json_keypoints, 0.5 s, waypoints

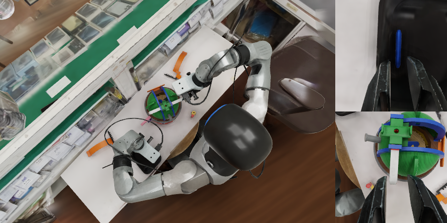R 224 -47 189, 13 48 -87, 97 -26 0, 21. L 182 190 17, -25 -4 -97, -18 98 0, 16. Camera 82 155 919, 18 -16 -97, -67 -74 0
{"right": {"points": [208.2, -105.4, 292.5, 204.4, -42.1, 188.6, 244.1, -52.7, 188.8]}, "left": {"points": [212.4, 195.3, 133.0, 179.1, 207.9, 17.0, 185.4, 172.7, 16.9]}}

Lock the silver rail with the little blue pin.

{"right": {"points": [208.4, -105.4, 292.5, 204.4, -42.1, 188.6, 243.9, -52.6, 188.7]}, "left": {"points": [211.9, 194.5, 132.9, 180.2, 199.6, 16.8, 183.6, 179.9, 16.7]}}
